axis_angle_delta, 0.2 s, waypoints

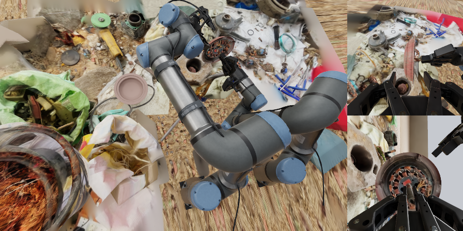R 620 -61 206, 96 27 -11, 11 1 99, 15. L 670 43 289, 11 -68 -72, -98 -21 5, 63. Camera 143 426 1051, 25 -18 -95, -24 -96 12

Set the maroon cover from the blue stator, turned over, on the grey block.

right position: 0.0 0.0 0.0; rotation: -0.50 0.86 0.02 0.1; gripper: 0.0
left position: 0.4 -1.9 -2.1; rotation: -0.05 0.18 -0.98 0.3; gripper: 6.3
